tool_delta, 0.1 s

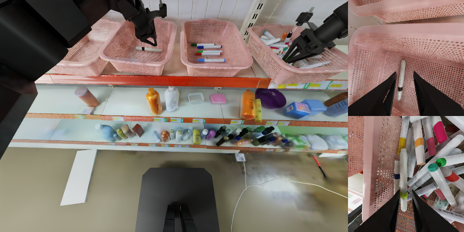R 430 260 391, -23 96 15, 95 19 25, 25. L -89 262 543, 37 87 33, 10 32 -94, 37. Base. Camera 338, 0 87 50, 100 0 0

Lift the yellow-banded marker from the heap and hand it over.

R493503511500497501499 L505502489494504489501 B500500500
